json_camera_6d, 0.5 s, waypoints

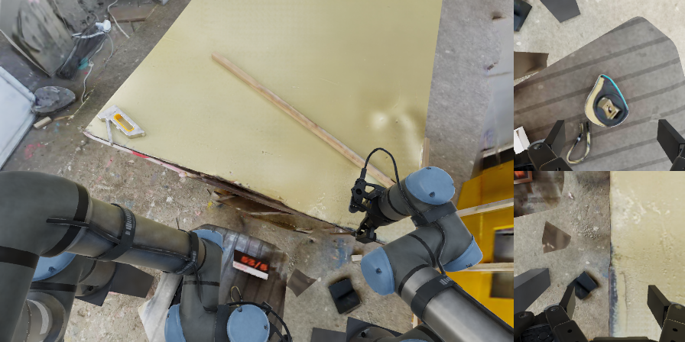R 285 146 853, -17 39 91, 35 -84 42, 73. L -14 431 810, 0 49 87, -60 70 -39, 88. Camera 1025, 8 -43 -90
{"right": {"position": [0.285, 0.146, 0.853], "rotation": [-0.923, -0.386, -0.010, 0.346, -0.837, 0.425], "gripper": 0.073}, "left": {"position": [-0.014, 0.431, 0.810], "rotation": [0.800, 0.522, -0.297, -0.600, 0.699, -0.389], "gripper": 0.088}}

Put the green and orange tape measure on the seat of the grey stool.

{"right": {"position": [0.285, 0.146, 0.854], "rotation": [-0.921, -0.388, -0.008, 0.348, -0.833, 0.430], "gripper": 0.072}, "left": {"position": [-0.009, 0.402, 0.751], "rotation": [0.805, 0.513, -0.299, -0.593, 0.705, -0.387], "gripper": 0.088}}
